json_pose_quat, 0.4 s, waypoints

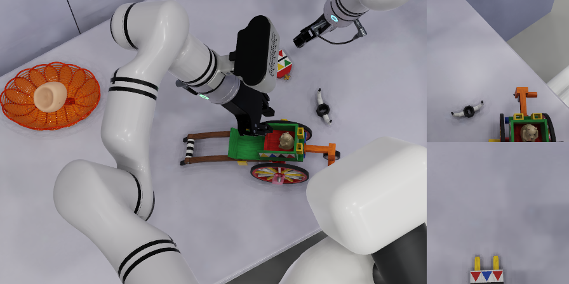R 424 -256 91, 26 0 -97, -3 -100 0, 62. L 297 -52 204, -31 -41 -86, -78 62 -2, 23. Camera 14 224 1205, 28 -17 -94, -53 -85 0
{"right": {"position": [0.424, -0.256, 0.091], "rotation": [0.000, -0.991, 0.013, -0.132], "gripper": 0.062}, "left": {"position": [0.297, -0.052, 0.204], "rotation": [0.234, 0.416, -0.870, 0.121], "gripper": 0.023}}

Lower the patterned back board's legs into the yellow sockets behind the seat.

{"right": {"position": [0.429, -0.192, 0.049], "rotation": [0.001, -0.991, 0.001, -0.132]}}
